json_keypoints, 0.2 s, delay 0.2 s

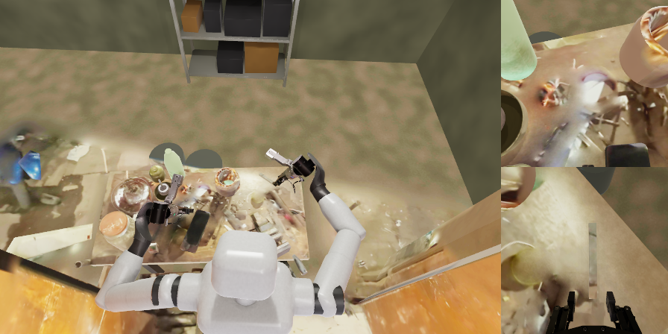R 579 -128 77, 23 34 -91, 81 -58 -1, 40. L 407 307 63, 46 -18 -87, -20 -97 10, 0. Camera -120 -4 1319, 53 1 -85, 5 -100 2
{"right": {"points": [550.5, -167.8, 186.2, 554.4, -110.2, 76.9, 602.8, -145.0, 76.5]}, "left": {"points": [351.8, 328.5, 166.7, 405.2, 296.8, 63.6, 409.3, 316.3, 61.6]}}

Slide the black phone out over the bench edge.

{"right": {"points": [551.9, -168.3, 187.5, 556.8, -111.9, 77.6, 604.8, -146.4, 77.9]}, "left": {"points": [353.0, 322.0, 159.3, 404.3, 291.8, 54.7, 408.2, 311.3, 52.9]}}
